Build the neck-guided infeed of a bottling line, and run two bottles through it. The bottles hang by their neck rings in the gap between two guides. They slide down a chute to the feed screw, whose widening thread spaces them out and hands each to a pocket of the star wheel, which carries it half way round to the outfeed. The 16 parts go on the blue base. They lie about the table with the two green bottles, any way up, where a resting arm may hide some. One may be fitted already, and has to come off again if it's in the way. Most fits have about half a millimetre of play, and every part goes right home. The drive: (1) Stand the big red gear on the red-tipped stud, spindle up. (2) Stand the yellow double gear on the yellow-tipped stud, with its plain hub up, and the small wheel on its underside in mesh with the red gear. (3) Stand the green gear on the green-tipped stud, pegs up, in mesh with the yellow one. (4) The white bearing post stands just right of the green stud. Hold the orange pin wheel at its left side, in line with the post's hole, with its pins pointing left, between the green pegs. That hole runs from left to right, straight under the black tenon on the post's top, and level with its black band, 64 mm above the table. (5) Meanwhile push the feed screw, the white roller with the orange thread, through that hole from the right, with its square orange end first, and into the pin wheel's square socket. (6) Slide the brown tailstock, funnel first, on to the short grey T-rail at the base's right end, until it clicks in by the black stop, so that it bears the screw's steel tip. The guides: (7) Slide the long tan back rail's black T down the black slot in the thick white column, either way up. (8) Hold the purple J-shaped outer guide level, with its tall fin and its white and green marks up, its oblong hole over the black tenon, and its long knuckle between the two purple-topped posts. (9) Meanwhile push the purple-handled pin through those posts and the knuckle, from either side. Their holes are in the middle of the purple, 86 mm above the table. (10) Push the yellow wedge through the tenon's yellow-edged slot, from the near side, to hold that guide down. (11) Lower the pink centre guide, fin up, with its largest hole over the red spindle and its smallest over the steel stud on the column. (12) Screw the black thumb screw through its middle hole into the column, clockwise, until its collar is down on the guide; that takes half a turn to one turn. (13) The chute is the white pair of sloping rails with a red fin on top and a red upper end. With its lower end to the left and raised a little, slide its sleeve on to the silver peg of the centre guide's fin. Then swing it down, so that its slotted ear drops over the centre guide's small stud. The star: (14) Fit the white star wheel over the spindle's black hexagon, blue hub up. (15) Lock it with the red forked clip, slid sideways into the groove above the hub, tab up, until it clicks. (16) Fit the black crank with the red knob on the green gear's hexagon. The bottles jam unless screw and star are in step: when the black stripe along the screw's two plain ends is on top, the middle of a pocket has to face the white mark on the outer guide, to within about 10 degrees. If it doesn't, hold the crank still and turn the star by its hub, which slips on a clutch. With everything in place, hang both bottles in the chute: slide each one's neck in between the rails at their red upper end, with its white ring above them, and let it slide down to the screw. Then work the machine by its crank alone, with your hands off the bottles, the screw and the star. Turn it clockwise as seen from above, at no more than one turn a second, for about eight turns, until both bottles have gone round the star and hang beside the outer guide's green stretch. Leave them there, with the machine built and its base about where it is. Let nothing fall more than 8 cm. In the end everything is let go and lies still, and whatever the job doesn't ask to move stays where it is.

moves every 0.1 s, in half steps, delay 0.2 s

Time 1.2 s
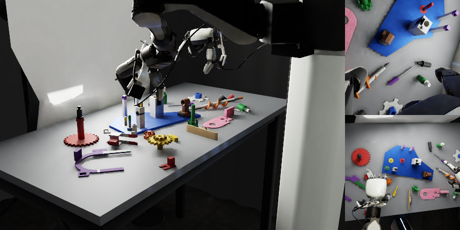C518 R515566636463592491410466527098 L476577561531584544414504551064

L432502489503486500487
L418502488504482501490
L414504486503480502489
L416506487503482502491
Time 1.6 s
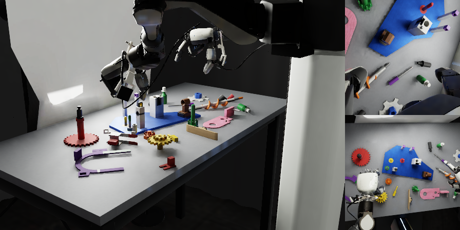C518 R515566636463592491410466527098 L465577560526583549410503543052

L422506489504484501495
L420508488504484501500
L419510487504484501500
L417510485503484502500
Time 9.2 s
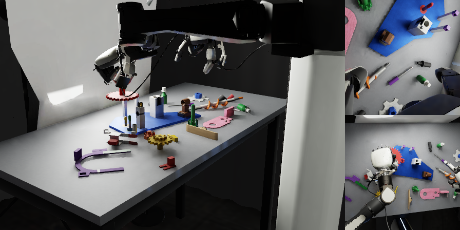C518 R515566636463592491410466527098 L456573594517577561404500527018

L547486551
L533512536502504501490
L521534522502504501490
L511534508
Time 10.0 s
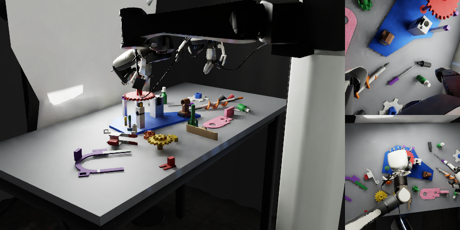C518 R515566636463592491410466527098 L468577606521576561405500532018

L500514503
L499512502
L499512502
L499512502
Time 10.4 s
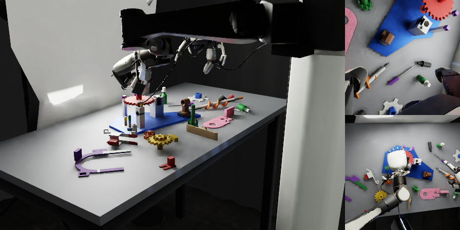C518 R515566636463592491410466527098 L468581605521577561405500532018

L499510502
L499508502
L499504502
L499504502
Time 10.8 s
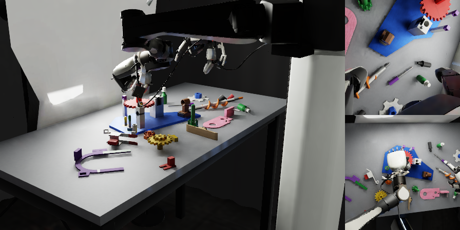C518 R515566636463592491410466527098 L468584605521577561405500532018

hold
hold
hold
hold
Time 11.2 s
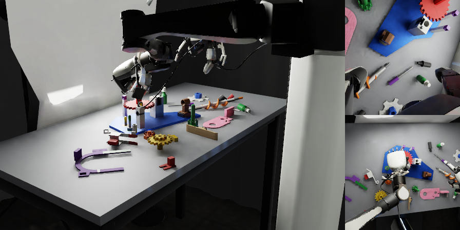C518 R515566636463592491410466527098 L468585605521577560405500532018

hold
L502504501
L503510500
L503510500498500499490
L504512498
L503514500
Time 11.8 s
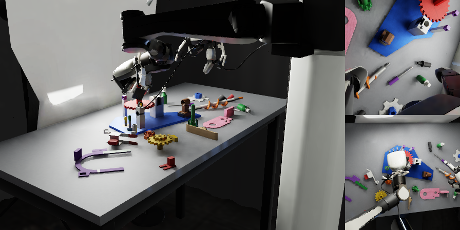C518 R515566636463592491410466527098 L468585606521576561405500533018

L503514500
L501514498
L501516498500502500490
L501514498
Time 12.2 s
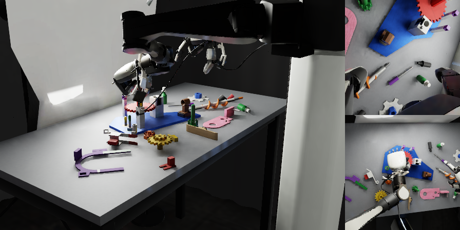C518 R515566636463592491410466527098 L468588606521577561405500532018

L498514499498506499490
L497516498497510500490
L495514497500508500490
L498514496500508500490
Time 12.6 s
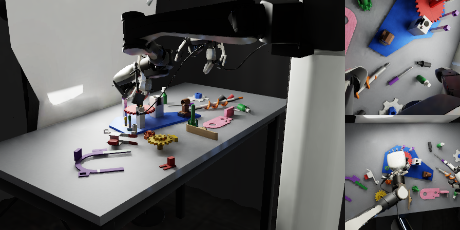C518 R515566636463592491410466527098 L468590606523577560406500535018

L500514497500510500490
L500512497500508500490
L500514497498508499490
L500516497498510499490
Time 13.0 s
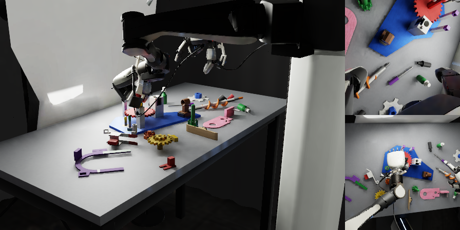C518 R515566636463592491410466527098 L468593606527577559409500541018

L500514497500510500490
L501514498500508500490
L503514500498508499490
L504516501498508499490
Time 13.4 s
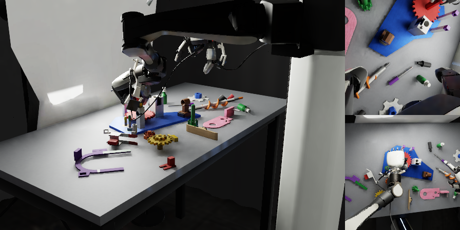C518 R515566636463592491410466527098 L468595606530577557411500546018

L503516500500506500490
L503518500500506500490
L503516500
L501508498
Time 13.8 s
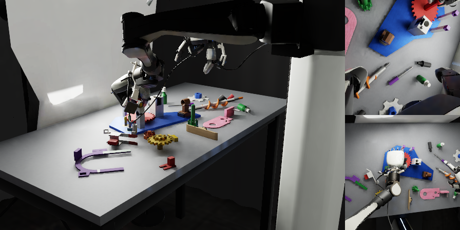C518 R515566636463592491410466527098 L468597606532576556414500550018

L501504498
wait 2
L503502500500500500517
L503502500500500500517
L501502498498500499512
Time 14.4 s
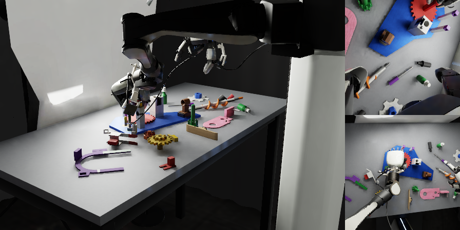C518 R515566636463592491410466527098 L468599606533577555414500551018

L501502498498500499507
L500500500500500500506
L500500500500500500505
hold
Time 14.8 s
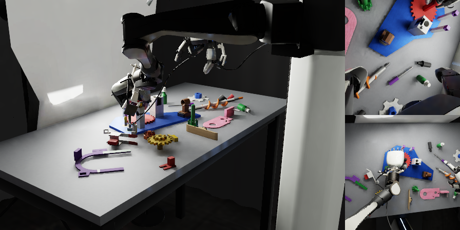C518 R515566636463592491410466527098 L469599606534576555414501551023

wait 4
R494508474496496499500 L495478489
R487518449492494501500 L488456479
R480524427488492504500 L481446475502502494500
R478528416486492502500 L483448476502502487500
R478528416484492501500 L482454473502502484500
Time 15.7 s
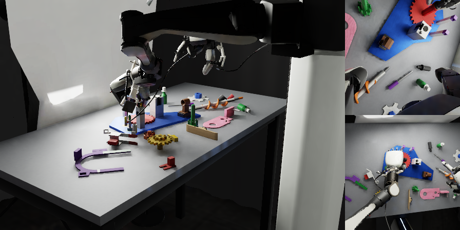C518 R514567632461592488410466527098 L467595603534577554415501552025

R477526415482494502500 L481460472504504481505
R477526415483496500500 L480464469506506477505
R476526412482498502500 L480466466505506476500
R484518432487496501500 L480476476503502485500
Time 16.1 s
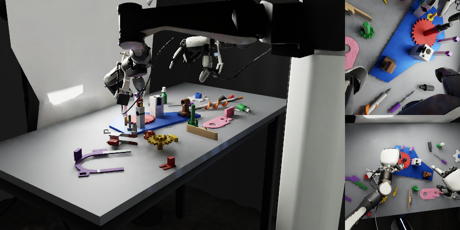C518 R510572619460589479410467529098 L466587599545571554417511555025

R486520434486498500500 L483478478507502483505
R482522428484504498500 L489480470508508481505
R479526419481504499500 L490478466511510478500
R485518428486498500500 L484486471506504487500
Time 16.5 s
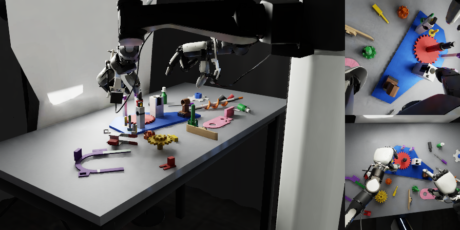C518 R506575609459587472411469533098 L464582594556563554422519559026

R485518428487500498500 L482486473506504487505
R480518425486504495500 L488480472510508483505
R475518414482506495500 L489476470513510478505
R482512426485500497500 L486484475506506487500
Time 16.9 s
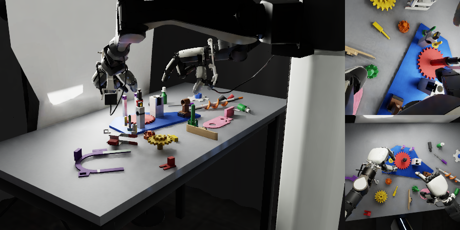C518 R503579598459585467413474541098 L462578588568551553429525566027

R480510425488500496500 L484488471506508492505
R478516423490504490500 L488484469510512490505
R474520413488506489500 L488476469513512482500
R479510429491500496500 L488484479508506489500
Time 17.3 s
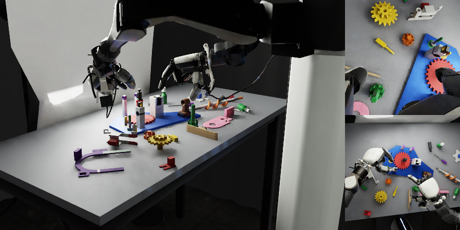C518 R500582587462584462413481545098 L461575584575541553435527571028

R480510427493498493500 L488486479510506493505
R480516427496502488500 L493482475517510490505
R474518415495504487500 L494476471521512488500
R482510426493500493500 L492484480513506492500
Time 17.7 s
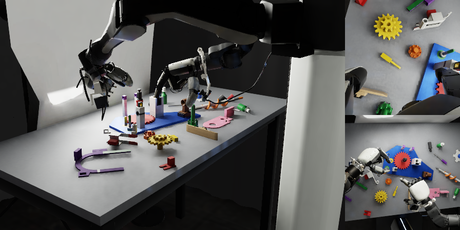C518 R497586576467586461414490550098 L460571579582528550443525579029

R482510421496498492500 L491484479517506497500
R479514422500500486500 L492480473523508499500
R476516417502502484500 L490476469525506496500
R475514407500498486500 L486470461530504502500
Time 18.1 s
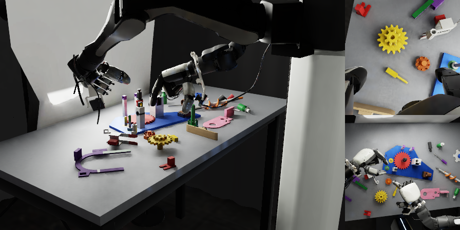C518 R494590565474589462415498553098 L458567574585520548449516584029

R479516409501498488500 L487468459533504506500
R486510434500498493500 L492476470523502502500
R493518448501500491500 L490478473519500504500
R495524462503502490500 L491480474517500507500
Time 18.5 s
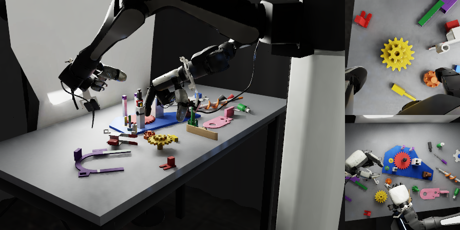C518 R490592554481591463415504553098 L456562568586513549451500587029

R497522473504502491500 L492482477513500506500
R498522479503502492500 L496486482511500505500
R502522484502502494500 L496488485509498504500
R503520490502502494500 L498490486508498503500
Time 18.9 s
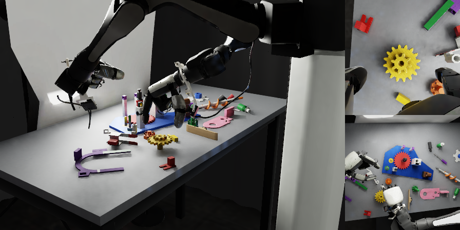C518 R489596549486593465416508554098 L455559564586510550451489587029

R501518491 L498490486507498505500
R500518493 L498490486507500505500
R501514496501502498500 L499492492
R501512496 L497494493
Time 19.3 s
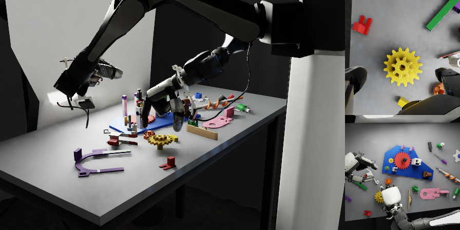C518 R488599547488593466417509555098 L454557561585510552450483585029

R502512494 L497494493502498504500
R501512496 L496494492
R502512497 L497494493503500502500
R501508498 L501498496
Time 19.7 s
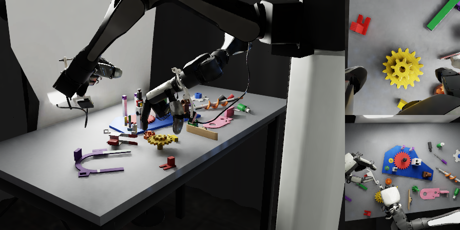C518 R488600546488594467418509556098 L454556560585511552450480585029

R501506498
R501504498
hold
hold
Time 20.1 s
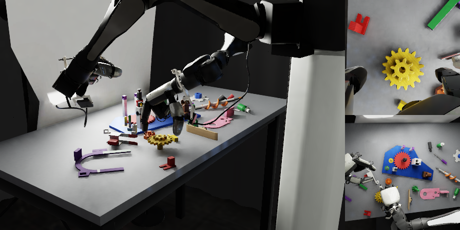C518 R488601546488594467418510556098 L454556559585510552451479584029

R502504501
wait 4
R501512496
R500520493498498499500
R503520492
R502518494
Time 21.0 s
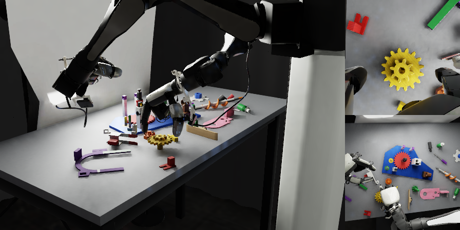C518 R488603546488594467418509556098 L454556559585510552451479584029

R499516494
R499514494
R501512496
R499512494
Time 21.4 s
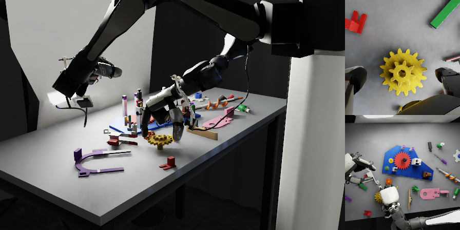C518 R488606546489594466418510556098 L454556559585511552451479584029

R501512496
R501510496
R501508496
R501506496
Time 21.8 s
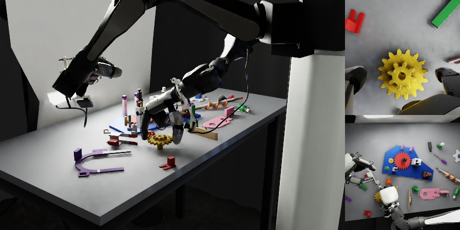C518 R488608545489594466418510556098 L454556559585511552451479584029

R500502497500500500460
R500500497500500500460
R501500498500500500460
R501500498500500500460
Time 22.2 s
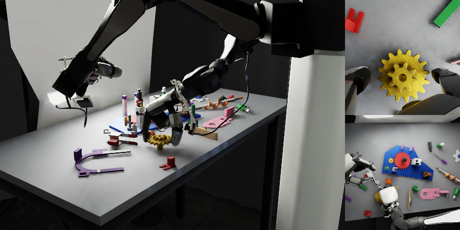C518 R488609545489594466417510556081 L454556559585511552451479584029

R501500498500500500460
R501500498500500500460
hold
hold
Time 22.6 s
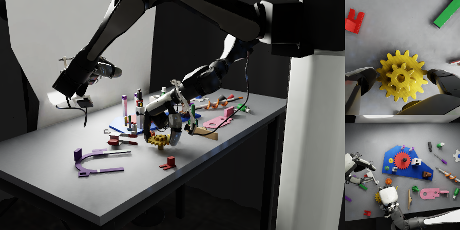C518 R488609545489594466417510555074 L454556559585511552451479584030

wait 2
R498476503
R497450508
R495430511488506506490
R488418514477512518490
R499438536472514519490
R509456553471514516490
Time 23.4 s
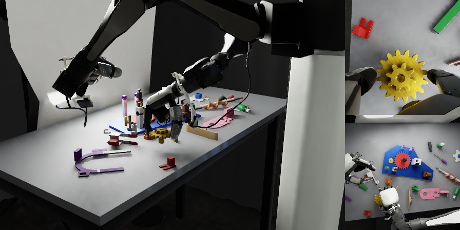C518 R489601543487591461418512556074 L454556559585511552451479584030

R511468567472514515490
R508472572471516516490
R509478570471516516490
R510480569472516515490
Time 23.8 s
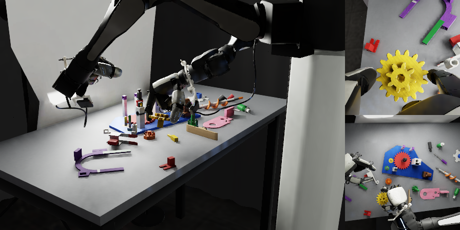C518 R489591548471577443422516560074 L454556559585511552451479584030

R510480566472516515490
R511480561472516515490
R512482560472514515490
R511484557472514515490
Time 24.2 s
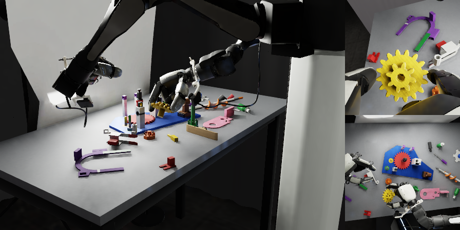C518 R490586556457557430426521563074 L454556559585511552451479584030

R511484557472516515490
R511484554472516515490
R509484553474514516490
R508486555475516514490
